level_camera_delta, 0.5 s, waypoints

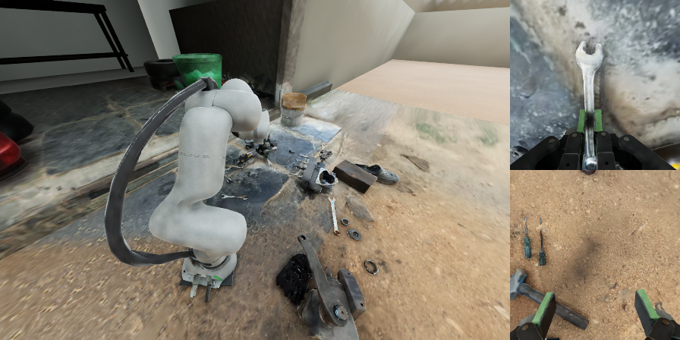R 151 311 -575, 46 89 0, 1 0 -100, 90. L 77 638 822, 14 99 6, -92 15 -35, 13. Camera 714, 0 69 73, 100 0 0

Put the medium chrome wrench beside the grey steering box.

R500500499500499500501 L499470492499499500488
